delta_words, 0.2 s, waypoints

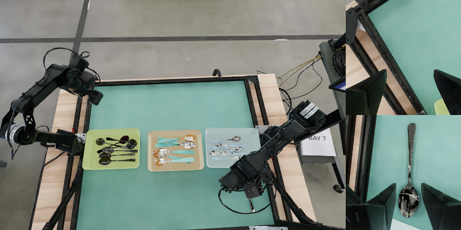R 318 922 70, 33 90 -28, -94 29 -19, 31. L -405 859 463, 3 99 12, 90 3 -44, 60. Camera 988, 0 92 40, 100 0 0

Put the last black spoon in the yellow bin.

R right 5 down 28 near 6 cw 1 open 1 L right 0 tipaway 0 open 1
